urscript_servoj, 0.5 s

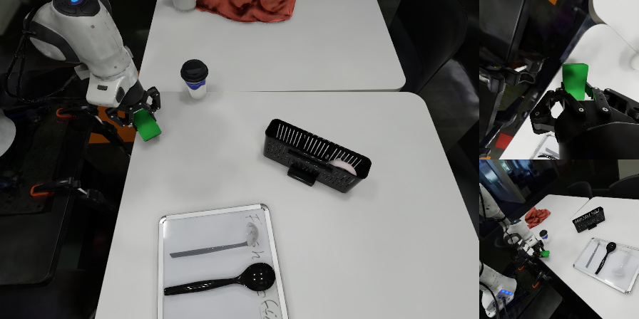R joints 21 32 7 -153 50 186 35, 332 101 56, 0 -2 -100, 86 52 -1, 52. Camera 584 -340 666, 2 45 -89, 100 -6 -1
servoj([0.3657, 0.5632, 0.1216, -2.6763, 0.8681, 3.2440, 0.6105])
rq_move(105)

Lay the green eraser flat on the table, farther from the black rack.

servoj([0.2344, 0.6744, 0.2205, -2.6191, 0.8469, 3.3240, 0.5813])
rq_move(223)
